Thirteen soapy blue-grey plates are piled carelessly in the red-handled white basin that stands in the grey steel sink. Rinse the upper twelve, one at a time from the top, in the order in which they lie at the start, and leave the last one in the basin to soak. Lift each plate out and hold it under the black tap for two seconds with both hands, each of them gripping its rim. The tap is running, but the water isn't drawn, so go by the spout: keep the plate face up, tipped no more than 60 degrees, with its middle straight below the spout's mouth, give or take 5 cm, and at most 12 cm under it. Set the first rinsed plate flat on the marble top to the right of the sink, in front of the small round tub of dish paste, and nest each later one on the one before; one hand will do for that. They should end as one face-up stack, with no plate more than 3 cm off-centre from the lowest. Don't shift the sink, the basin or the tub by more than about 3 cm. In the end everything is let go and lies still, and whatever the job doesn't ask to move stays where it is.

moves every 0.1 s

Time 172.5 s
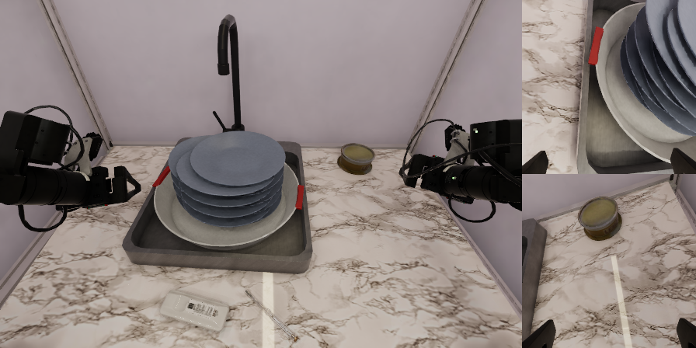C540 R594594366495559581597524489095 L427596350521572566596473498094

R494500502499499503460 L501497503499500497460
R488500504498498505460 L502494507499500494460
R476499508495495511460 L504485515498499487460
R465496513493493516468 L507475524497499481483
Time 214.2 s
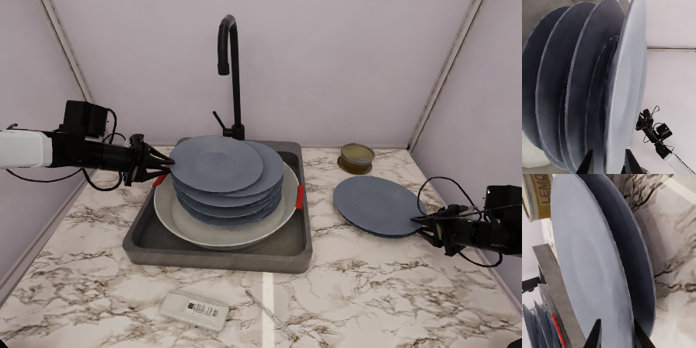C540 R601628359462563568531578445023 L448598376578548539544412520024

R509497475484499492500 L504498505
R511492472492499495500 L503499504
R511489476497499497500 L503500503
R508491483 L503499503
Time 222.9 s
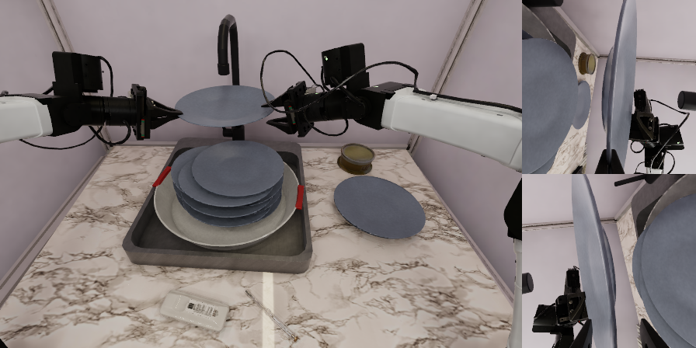C540 R505568389419535547530594482037 L456568386585527546522404516003

R498502502
R498503501
R498504501
R498505501
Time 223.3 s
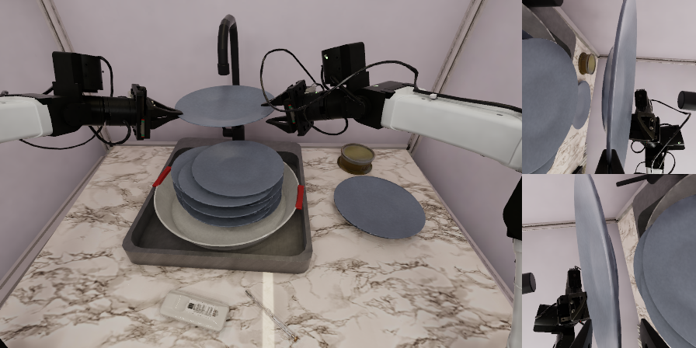C540 R504567389419535547530594483037 L456568386585527546522404516003

R499505501
R499504501
R500503500
hold
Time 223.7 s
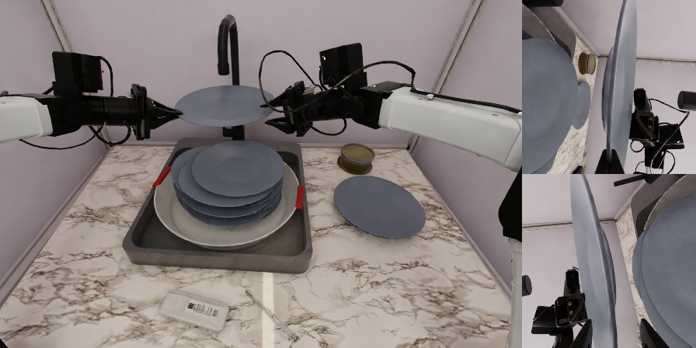C540 R504568389419536547531593482037 L456568386585527546522404516003

hold
hold
hold
hold
hold
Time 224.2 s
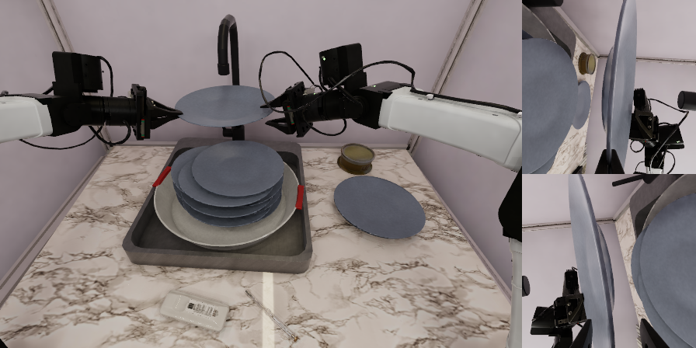C540 R504568389419536547531593481037 L456568386585527546522404516003

R500500500501500502462
R500499500502500503462
R500499500503500505478
R502503499502500505500 L500498500
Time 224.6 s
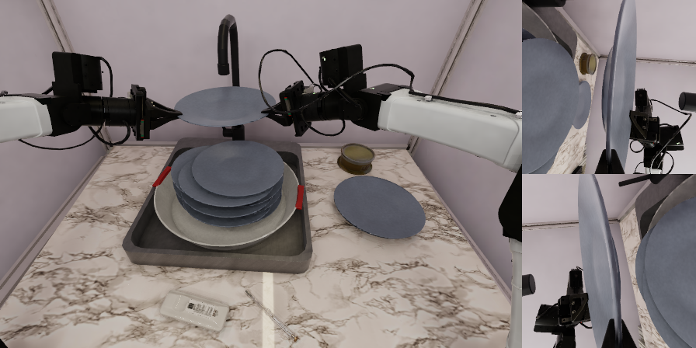C540 R503568390418532547528595484003 L455569386584527546522404517003

R503503498502500505500 L501497500
R504501497501500504500 L502497499
R504500496 L503496499
R505499496 L503496499
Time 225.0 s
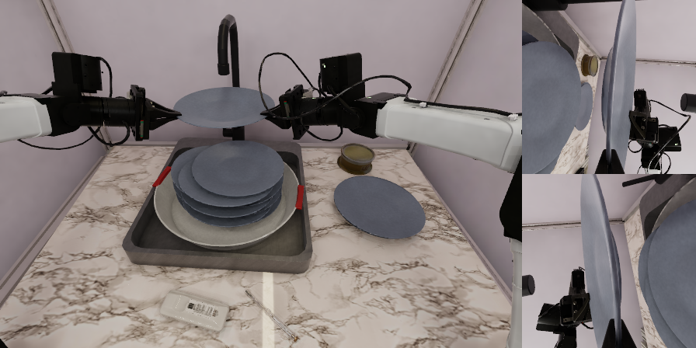C540 R503569390417529548525596486003 L455569387584528547523404517003

R505498496 L503496499
R505498496 L503496499
R505498496 L503496499
R504498497 L502496499
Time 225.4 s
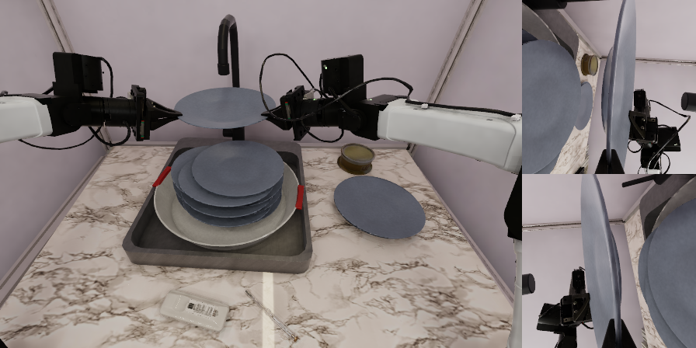C540 R503569389417529549525596486003 L456569386584528547523404516003

R502498498 L501496500
R500498498 L500496500
R500498498 L500497500
R500499498 L500497500
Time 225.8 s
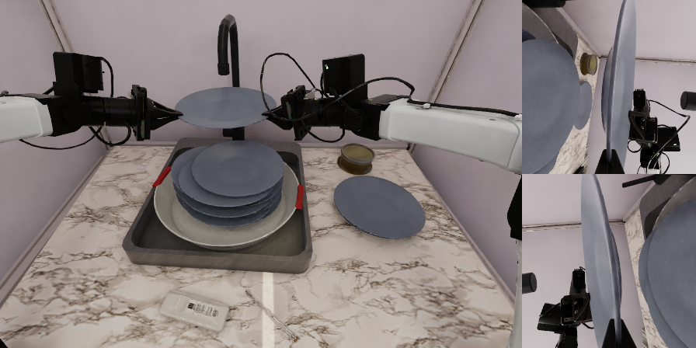C540 R504568389417528549525596486003 L456569386584528546522404516003

L500497500
L500498500
hold
hold
R499501499
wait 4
